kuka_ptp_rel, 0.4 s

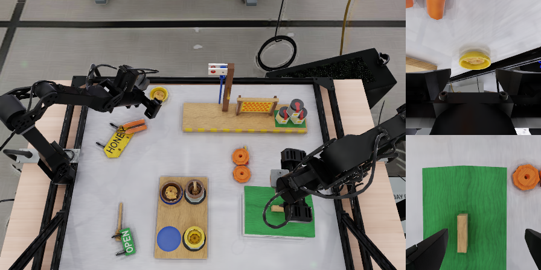R joints 27 79 76 -74 8 29, -103 -208 201, 2 26 -97, 100 -5 0, 67. L joints 47 95 40 9 -1 0, 289 183 51, 51 -49 -71, 69 72 0, 79. Camera -314 8 1000, 43 -1 -90, 0 -100 1

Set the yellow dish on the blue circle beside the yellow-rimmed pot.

R: GRIP(68.3)
L: PTP_REL {A1 0.03, A2 5.14, A3 1.72, A4 3.38, A5 0.02, A6 0.02}
L: GRIP(79.8)
